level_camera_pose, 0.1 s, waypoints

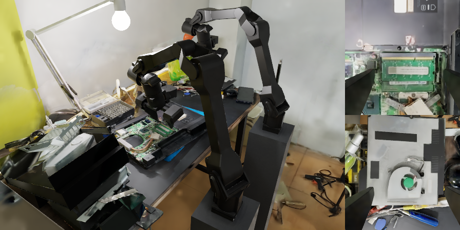R 169 460 1233, 24 93 28, 81 -3 -59, 79. L -33 527 837, 22 95 21, 71 -1 -71, 75. Camera 594, 0 51 86, 100 0 0
R542615558524593528581497441079 L492632459522595521571499429075

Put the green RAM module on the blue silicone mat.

R542615558523593528580498441080 L492634459521596521571500429075
